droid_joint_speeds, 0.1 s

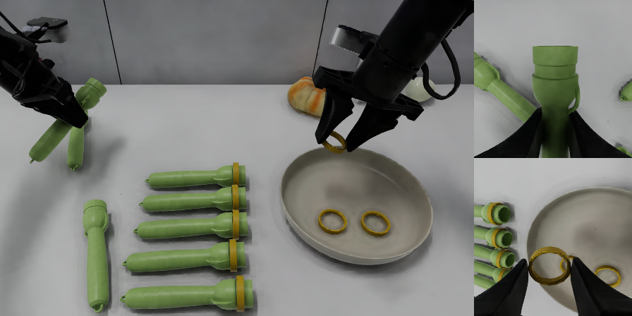R joints 14 119 -91 22 66 1, 393 -148 111, -3 36 -93, 4 -93 -36, 38. L joints 1 120 -88 -31 50 52, 464 230 86, 22 -39 -89, -57 -79 20, 19. Camera 10 -10 429, 73 -1 -68, 0 -100 1

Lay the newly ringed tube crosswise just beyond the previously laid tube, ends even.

[-0.02, 0.01, 0.01, 0.50, -0.01, -0.20, 0.76, -0.08, -0.07, 0.24, -0.59, 0.04, 0.97, 0.94]
